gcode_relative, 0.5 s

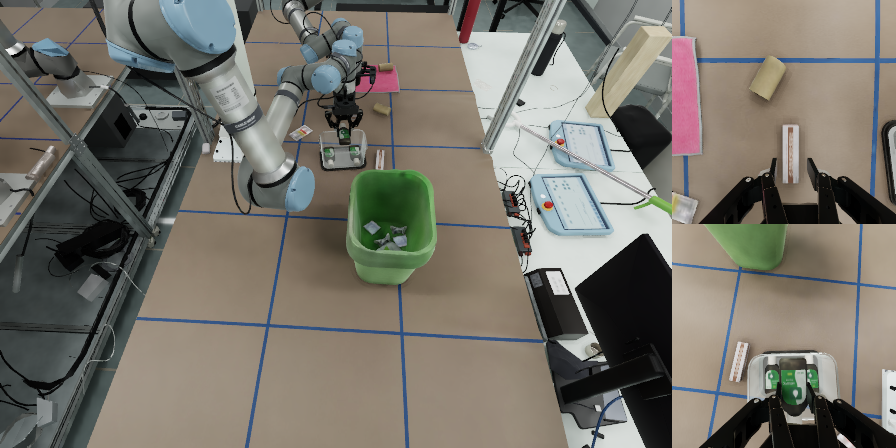R 394 -106 144, 1 -10 -99, -99 -11 0, 40. L 416 169 62, 0 0 -100, 0 -100 0, 49. Camera 425 -1125 1021, -4 57 -82, 100 5 -1

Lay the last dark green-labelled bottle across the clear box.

T1 G91 G1 X0.2 Y-0.6 Z-1.4 A0.2 B-0.2 C-0.3 S28.2
T2 G91 G1 X0.0 Y0.0 Z0.0 A0.0 B0.0 C0.0 S49.0
